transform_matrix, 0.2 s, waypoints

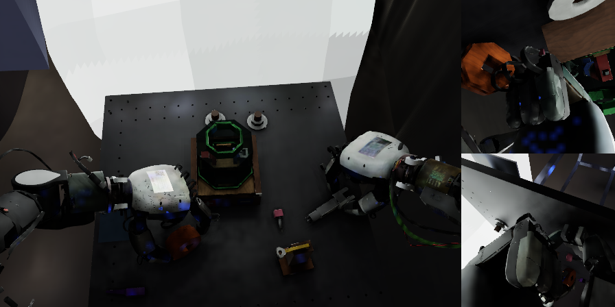R 429 -194 17, -28 67 -69, -92 -39 -1, 25, tips 41 95 65, 43 44 72, 23 74 2, 36 73 -13, 47 71 -29. L 382 101 30, -66 -39 -64, 52 -86 0, 55, tips 33 -112 79, 31 -30 82, 25 -73 17, 41 -70 5, 56 -67 -8. Camera 160 47 690, 50 -6 -86, -13 -99 0
right matrix: 0.271 -0.922 -0.276 0.429 -0.632 -0.387 0.671 -0.194 -0.726 -0.007 -0.688 0.017; gripper: 0.025; thumb: 0.041 0.095 0.065; index: 0.043 0.044 0.072; middle: 0.023 0.074 0.002; ring: 0.036 0.073 -0.013; little: 0.047 0.071 -0.029
left matrix: 0.551 0.515 -0.656 0.382 0.334 -0.857 -0.393 0.101 -0.765 -0.003 -0.644 0.030; gripper: 0.055; thumb: 0.033 -0.112 0.079; index: 0.031 -0.030 0.082; middle: 0.025 -0.073 0.017; ring: 0.041 -0.070 0.005; little: 0.056 -0.067 -0.008

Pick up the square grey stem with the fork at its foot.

right matrix: 0.271 -0.922 -0.275 0.430 -0.633 -0.387 0.671 -0.195 -0.725 -0.008 -0.689 0.017; gripper: 0.000; thumb: 0.041 0.095 0.066
left gripper: 0.051; thumb: 0.033 -0.113 0.079
